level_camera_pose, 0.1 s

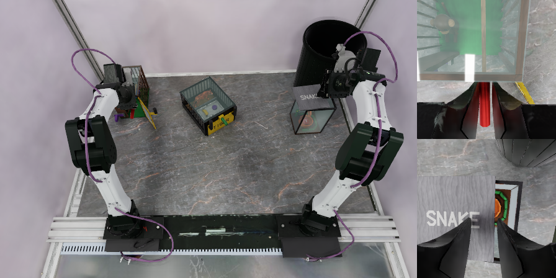R 400 748 624, -19 71 68, 98 15 12, 32. L -357 834 652, -4 81 58, 100 0 8, 14. Camera 949, -4 86 50, 100 4 0
R600687406481571568598515512032 L411709413496581558600500508014

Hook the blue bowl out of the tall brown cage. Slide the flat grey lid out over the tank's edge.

R597687407479571568598515515032 L411710413495582557600500508000
